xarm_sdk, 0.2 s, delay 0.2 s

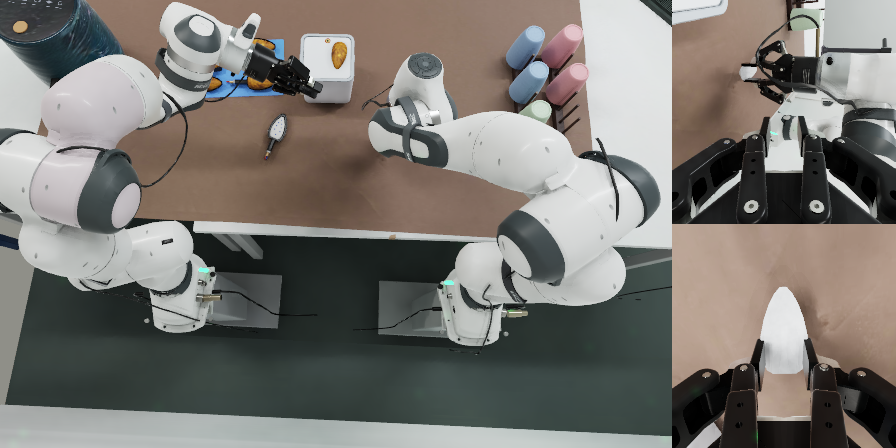R 382 -152 53, 1 9 -100, -98 19 1, 32. L 412 42 231, -20 -89 -41, -9 -40 91, 30. Camera -142 -28 1145, 24 1 -97, 4 -100 0
right.set_servo_cartesian([381.5, -151.7, 52.6, 179.5, 5.1, -101.1])
right.set_gripper_position(312)
left.set_servo_cartesian([412.1, 42.2, 230.8, 114.0, 0.2, -12.8])
left.set_gripper_position(288)

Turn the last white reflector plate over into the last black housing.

right.set_servo_cartesian([391.0, -67.3, 165.2, 180.2, 18.6, -102.1])
right.set_gripper_position(4)
left.set_servo_cartesian([412.1, 42.0, 230.6, 114.2, 0.2, -12.7])
left.set_gripper_position(290)
